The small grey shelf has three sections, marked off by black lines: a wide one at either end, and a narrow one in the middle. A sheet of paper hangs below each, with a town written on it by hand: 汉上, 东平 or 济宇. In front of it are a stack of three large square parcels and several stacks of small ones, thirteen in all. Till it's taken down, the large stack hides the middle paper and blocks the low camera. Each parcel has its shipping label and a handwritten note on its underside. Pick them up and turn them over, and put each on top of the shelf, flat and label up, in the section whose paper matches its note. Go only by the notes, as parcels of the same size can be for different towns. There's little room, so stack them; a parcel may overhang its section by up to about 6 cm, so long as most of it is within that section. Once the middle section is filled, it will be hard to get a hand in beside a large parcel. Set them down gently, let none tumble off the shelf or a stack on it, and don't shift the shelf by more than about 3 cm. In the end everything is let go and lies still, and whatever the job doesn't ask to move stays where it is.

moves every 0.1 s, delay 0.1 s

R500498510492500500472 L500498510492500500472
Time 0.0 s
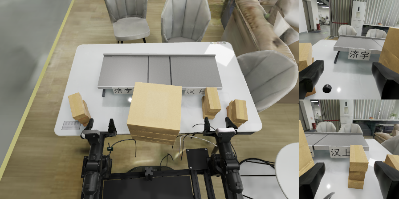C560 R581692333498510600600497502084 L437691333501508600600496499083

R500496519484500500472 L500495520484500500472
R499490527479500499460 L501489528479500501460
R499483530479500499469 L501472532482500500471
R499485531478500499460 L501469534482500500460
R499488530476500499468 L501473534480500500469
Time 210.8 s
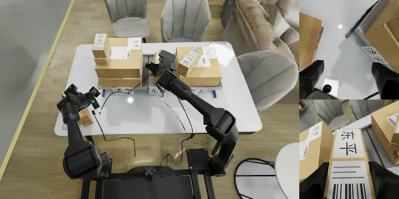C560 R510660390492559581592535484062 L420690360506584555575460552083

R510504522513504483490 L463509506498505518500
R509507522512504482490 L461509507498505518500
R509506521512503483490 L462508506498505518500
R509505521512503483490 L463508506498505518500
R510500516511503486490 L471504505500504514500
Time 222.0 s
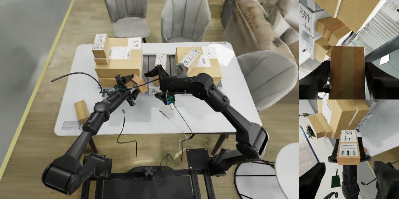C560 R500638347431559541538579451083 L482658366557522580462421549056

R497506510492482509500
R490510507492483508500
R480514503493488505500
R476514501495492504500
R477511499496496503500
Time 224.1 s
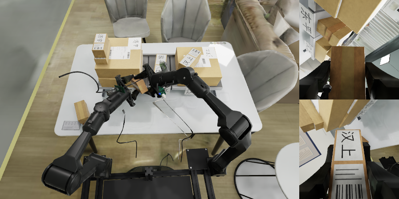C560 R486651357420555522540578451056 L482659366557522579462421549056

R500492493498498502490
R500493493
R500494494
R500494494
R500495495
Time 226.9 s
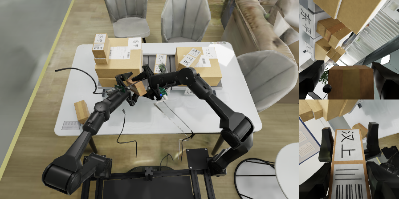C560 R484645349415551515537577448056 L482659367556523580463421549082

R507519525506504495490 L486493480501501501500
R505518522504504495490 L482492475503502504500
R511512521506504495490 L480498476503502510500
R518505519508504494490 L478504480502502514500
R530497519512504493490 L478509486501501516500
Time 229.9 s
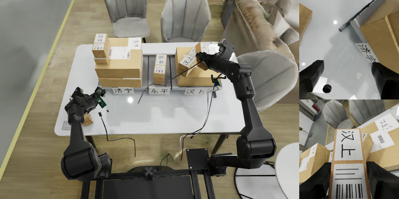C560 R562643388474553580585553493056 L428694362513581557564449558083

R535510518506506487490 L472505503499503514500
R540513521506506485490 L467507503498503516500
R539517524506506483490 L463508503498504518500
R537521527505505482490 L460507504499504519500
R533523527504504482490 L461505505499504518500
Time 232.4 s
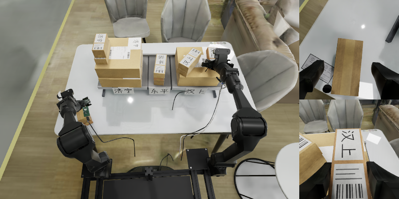C560 R586672411503553585600501496056 L396710360482590540589498545083

R501493502503500498490 L495490505504500504500
R500495501 L497491503503500503500
R500497500 L499493502502500502500
R499497500 L499496501
R499498500 L500498501
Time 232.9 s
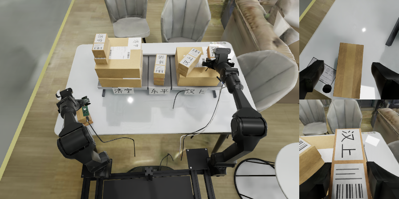C560 R587671412504550586600500495056 L394708361479588542589500545083

R499498500
R499498500
R499498500
hold
hold
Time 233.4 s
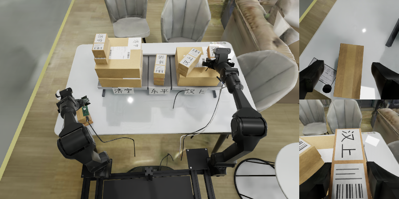C560 R587671412504550586600500495056 L394708361478588543589500545083

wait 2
R501506502496500500490 L500513506500504500500
R501514505491500500490 L499526512501508500500
R501523506488500500490 L498537514500508500500
R501533506485500501490 L499545511499505499500
R501532503488500500490 L499538506
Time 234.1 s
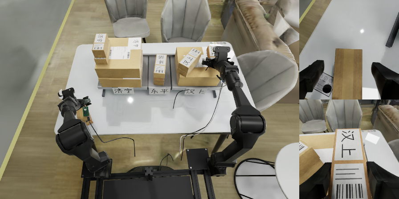C560 R587672413504553584600500495056 L393712365480586546592501539083

R500528500492500500490 L500528503
R500520499496500500490 L501517500
R500516498 L502510499
R500512499 L503508498499500498466
R500510499 L503507497498500498466
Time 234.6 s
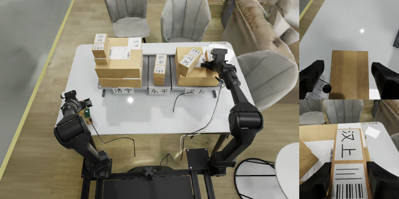C560 R588679414505561579600499495056 L392721367480586546593501538083

R500508499 L503507497498500498480
R500508498 L503506497498500498490
R500508498 L503506497498500499490
R500508498 L503506497499500499490
R500506499498500500529 L503505497
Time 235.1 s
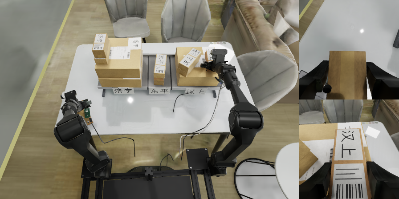C560 R588680414505561579600499495056 L392721367481586547592500538060

R500504499499500500529 L503504497
R500503499499500500520 L503496498
R500503500 L503489498
R500496496 L515480499501498493490
R500490492 L525471501503496489490
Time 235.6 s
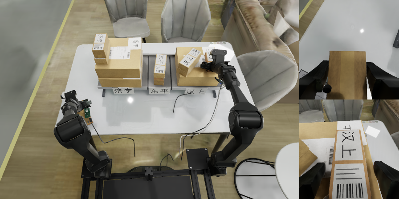C560 R588681414505561579600499495083 L393721367481587546592499539060

R500489492 L523471504504496491490
R500473484500502504500 L529467507507494488490
R500458477501504507500 L536464507509492484490
R497450473502506511500 L542464506509492482490
R496449473502507513500 L544465507509493481490
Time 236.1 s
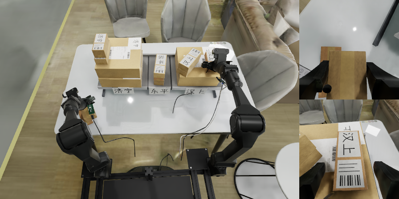C560 R587677410504562578600501494083 L402714367491588547589486544060

R497458476501507513500 L539469506508494483490
R490468477499506514500 L539472506507494482490
R483474477498505515500 L542473506507494481490
R481479479498504514500 L538476505506495483490
R472484479497502514500 L540478505506495482490
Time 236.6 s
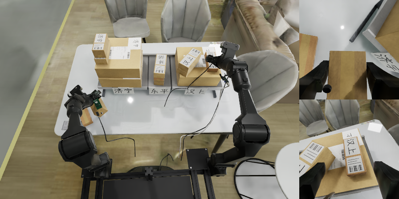C560 R584659401502561579597518484083 L419704369506584555577461550060

R466488479496501515500 L541480504506494480490
R467492481496501514500 L538483503505495481490
R465495480495500513500 L538485502504495481490
R463497479494500513500 L538485502503495481490
R463499479493500513500 L538485502503495481490
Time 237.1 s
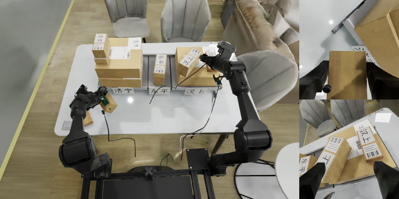C560 R573655394493563578592534481083 L431699371518578560565445552060

R463499478492500513500 L537482502504494480490
R463498477492500512500 L536480502504494480490
R465498477493500512500 L535480502504494480490
R464497477492500512500 L535478502504494480490
R464496476492500512500 L535476501504494479490
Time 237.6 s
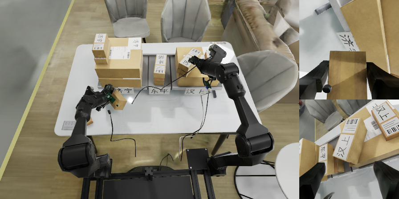C560 R555653385480566572584550477083 L446695371531570564546430555060

R466497476492500512500 L533475501504494480490
R466495476492500512500 L533474500504494479490
R466493476491500513500 L533473499503495479490
R466493476491499512500 L532473499503495479490
R466492475491499513500 L531470498503496479490
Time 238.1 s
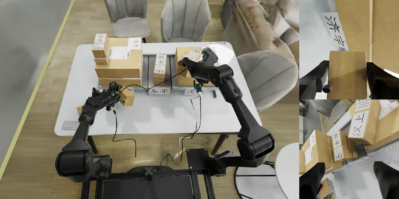C560 R540649376469567567573562472083 L458688371540560569525420555060

R464492474491499513500 L530469497503496479490
R465492474491499513500 L529468497502496479490
R465492474490499513500 L528467496502496478490
R464491474490498513500 L527465496502497478490
R465492475490498513500 L526464496503497479490
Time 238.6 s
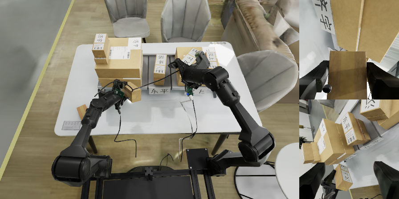C560 R526644366456565561561572467083 L469680370547548574502415553060

R464493475490498512500 L525462495503498478490
R464495476490498512500 L524461495503498478490
R466496478490498511500 L522461494502498479490
R474500485492499507500 L517468495502500484490
R477501488493499505500 L515470495502501486490
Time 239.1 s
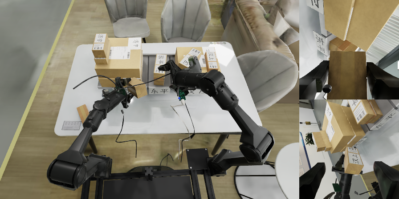C560 R513638356443561555547579460083 L476670369552535578480416551060

R479501489493498504500 L514471494502501487490
R481502491494498504500 L515472494502502487490
R484503492495499503500 L514473494501502488490
R485504493495499502500 L512475494502502489490
R486504495496499501500 L512476494502503490490
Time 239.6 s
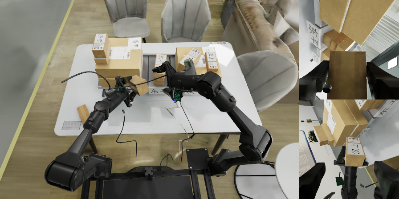C560 R507636350438560551540580455083 L479665369553529580470419550060

R488503497497498501500 L511478495502503491490
R488504497497498501500 L511479495502503492490
R488504497497499501500 L512479494502503492490
R488504497497499501500 L511478494502504492490
R490504499 L510480494502504493490
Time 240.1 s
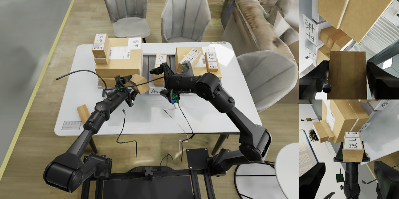C560 R504635348435559548537580453083 L479663369552527581464421549060

R493504502 L510481495502504494490
R494504503 L510483495502504495490
R494504503 L509483495502504496490
R495505503 L509484495503505496490
R497503501 L509484495503505496490
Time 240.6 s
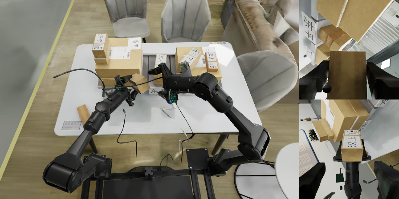C560 R503636348435559548537579451083 L480662369552526581462422549060

L508487495502505497490
L506491496501503498490
L504496498
hold
hold
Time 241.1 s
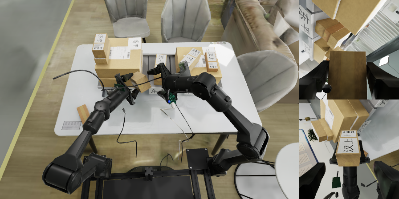C560 R502636348435560547538579452083 L482658368555522580461422548060

hold
R501501504497495502500
R503502508495490504500
R499506513493488505500
R495511513492487505500
R485516511494491503500
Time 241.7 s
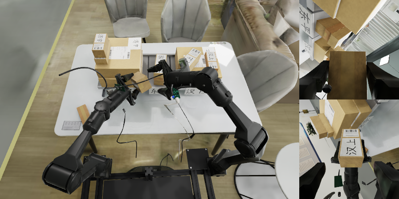C560 R502636351430558541538579452083 L482658367556522580461422549060

R480518508495494502500
R479516506497497501500
R481512504498498502500
R483509502498499502500
R486507500
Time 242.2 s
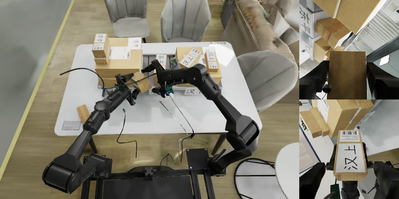C560 R495644357426559533541578452083 L482658367556522580461422549060

R489506499
R492504500
R494503500
R494503500
R494502499
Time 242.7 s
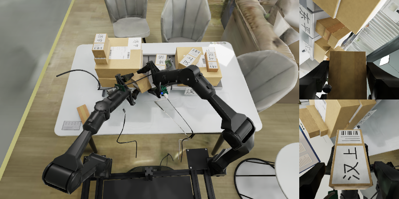C560 R491647358426559532541577452083 L482658367556522580461422549060

R495500498
R497498497499500502466
R499497497499500502466
R500496497499500502479
R501496496499500502490
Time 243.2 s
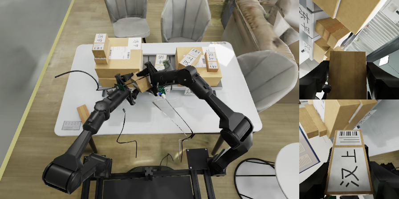C560 R489649358426559532541577452060 L482658368556522580461422549060

R501496496499500502490
R501496497499500502490
R501496497
R501496497
R500496497
R500496497
R500497497
R500497497
R500497497
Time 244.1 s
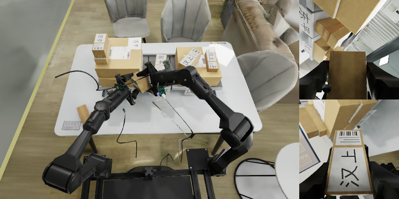C560 R489649358426559532541577452060 L482658368556522580461422549060

R500497498
R500497498
R500497498
R500498498
R500498498
R500498498
R500498499
R500498499
R500498499
R500498499
R500498499
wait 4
L499500500500500500525
L500501499500501500525
L496498494500501500516
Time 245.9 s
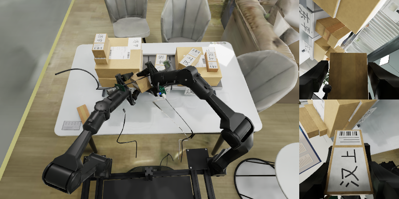C560 R489647357424558531539577449060 L482658367556522580462422549074

R501507505503500497490 L492496489
R501511506503500496490 L484496483501500501500
R501510506502500496490 L478498479502500504500
R509507510505501495490 L475504479502500510500
R517502514508502494490 L474510482501500514500
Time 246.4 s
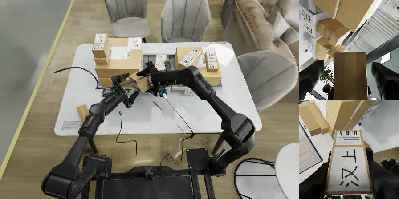C560 R490646357424557531539578451060 L478656362557522579466419547083

R528498518512502492490 L474515488499499516500
R538493521514504491490 L475518493499499517500
R540491519514504492490 L477517498499498515500
R541491517514504491490 L477520502498498515500
R542492517514504489490 L476522504498498515500
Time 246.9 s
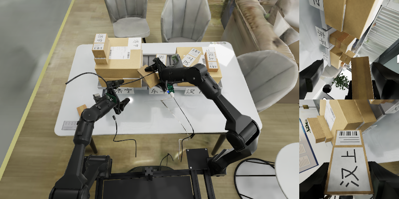C560 R500644363430558542545581462060 L469661356554535577488413548083

R539493516513504489490 L478521505498498514500
R541493517513504489490 L477524509497499515500
R542493517514505489490 L476529512495499515500
R539495517513505490490 L478528513495499514500
R540494517514505489490 L477529515495500514500
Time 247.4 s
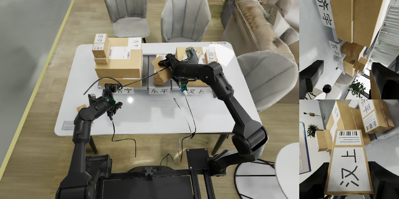C560 R516640369439557555554580476060 L462670356547548574509414550083

R541492520515506489490 L475531517495501514500
R537491520514506490490 L477527516496501513500
R539490520515506489490 L476527515496502513500
R541490521515507489490 L473528515495503515500
R537491520514506490490 L475525513496502513500
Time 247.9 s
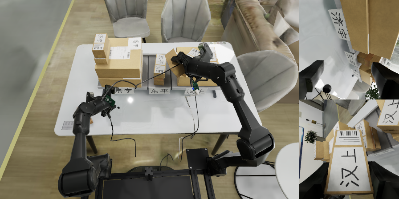C560 R530637373450555567564576486060 L454682359541563566530423556083

R538493521513507489490 L473526512496502514500
R541496522513507487490 L470526511496503515500
R537497521512507488490 L472523510497503513500
R540501522511507487490 L469522509497503514500
R542503524511507486490 L467522508497503515500
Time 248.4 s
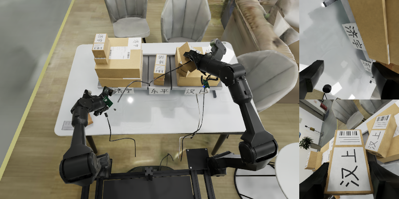C560 R544635379462550578574567493060 L444693362532575558549434558083

R541504523510507486490 L468520508497503514500
R541506523509507486490 L467519507497503514500
R543508522508508486490 L465519507497503515500
R544510522508508486490 L464519506497503515500
R545511523508508485490 L461519506497504516500
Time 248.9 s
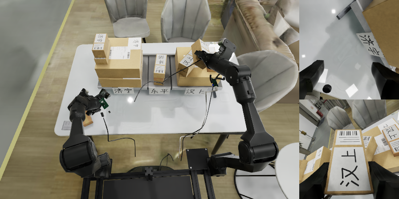C560 R559638386475548584584554494060 L434701362523584550565449556083

R546512523507507484490 L458518506498504517500
R543511522507507484490 L459517507499504517500
R541514525506506483490 L457517507499504518500
R538518529506506482490 L454517507498505518500
R534518528505505484490 L458514506499504517500
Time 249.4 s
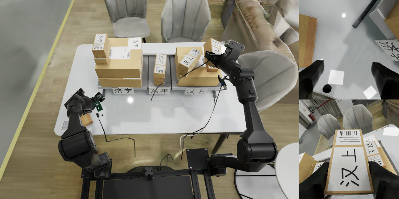C560 R574643392490545589593537492060 L420709362512590542578466552083

R529520532505503483490 L457514506499505517500
R524520533505502483490 L458513505499505517500
R521518532505501483490 L459511506499505517500
R516513523504501488490 L468505505500503513500
R513509520504501490490 L472503505501503511500
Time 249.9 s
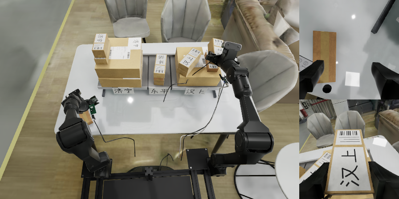C560 R583651402499543590598518493060 L407716363500594535588483545083

R510507518505500491490 L474502505502503511500
R510507518505500491490 L475502505502503511500
R509507516504500491490 L477501505502502510500
R509505514504501493490 L479499505502501509500
R508503512504501494490 L480498505502501508500
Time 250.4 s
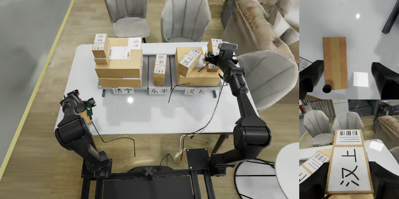C560 R584656407501541591600508495060 L401720362495595532591492540083

R507502511504500494490 L481498505503501508500
R507502511504500494490 L481498505503501508500
R507501511504500494490 L482498505503501508500
R506499509504501496490 L484497505503500507500
R506498506504501497490 L487495505504500506500
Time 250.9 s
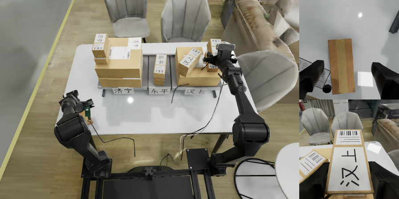C560 R585659410503540592600502496060 L398721362492595530593496537083

R506496505504501498490 L489494505504499506500
R505495504504501499490 L490493506505499506500
R505495504504501499490 L490493506505499505500
R505495504504501499490 L491493505504499505500
R504496503 L493494504503499504500
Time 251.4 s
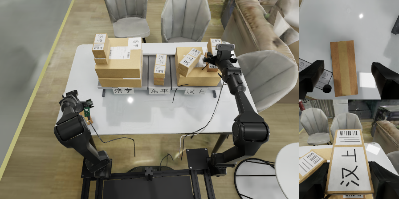C560 R586659411503538592600500496060 L396721363490594531593498536083

R503498502 L495496502502499503500
R502499501 L497496501
L499497501
hold
hold
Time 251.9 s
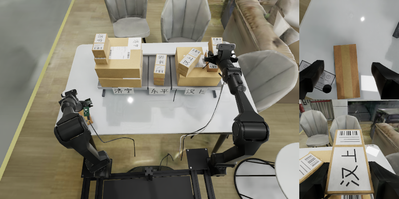C560 R587658412504537593600499496060 L395720364487593533593500537083

hold
hold
R500508501494500500490 L498512500501494499500
R500517502489500500490 L496524501501489499500
R500525502485500500490 L495536502500490499500
R501528502484500500490 L495543504499493499500
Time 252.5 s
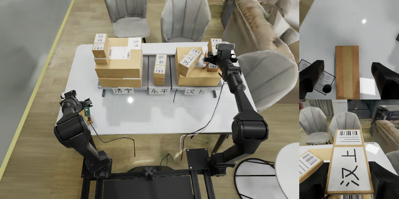C560 R587661412504542591600499496060 L393723364484593534590500544083

R500525501489500499490 L498536504
R500520499493499499490 L499527504
R499513498497499499490 L501515503
R499510498 L502508502
R499505498 L503505500500500499462
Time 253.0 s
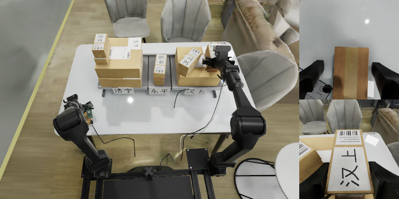C560 R587670413505552585600498496060 L392734365482593532588500548083

R499502499 L503505500499501499462
R499503498 L503505500499501499476
R499503498 L502504499499501499490
R499503498 L502504499499500499490
R499502498 L502504499499500499490
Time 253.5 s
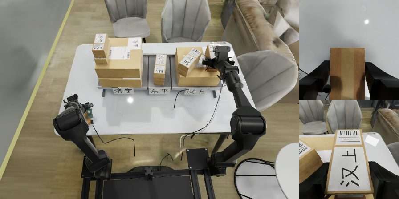C560 R587670413505551586600498496060 L392734365482593533588500548056

R499502498498500500524 L502503499
R499502498498500501524 L501502499
R499502498499500501517 L502495499
R499502498 L502487499
R500497495 L514480502501498495490
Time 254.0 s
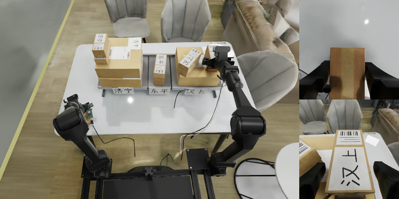C560 R587670413504551586600498496083 L392734365483593533588500548056

R500490491 L526473504504495491490
R499489491 L524473505505495493490
R501477487501501502500 L527471507507494491490
R501467484502503505500 L531472507507493489490
R502465485502503506500 L530475505506494489490
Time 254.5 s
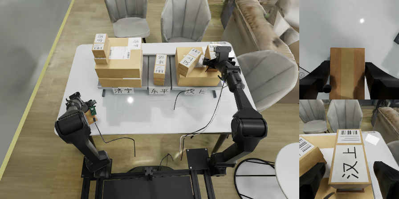C560 R587667410504553585600499496083 L401728366490593535585490552056

R502459484504504508500 L532476504506494488490
R502458483504504509500 L534476503506494487490
R501460483504504510500 L536476503506494487490
R500458482505504511500 L537476504506494486490
R499458482505504512500 L536476503506494486490
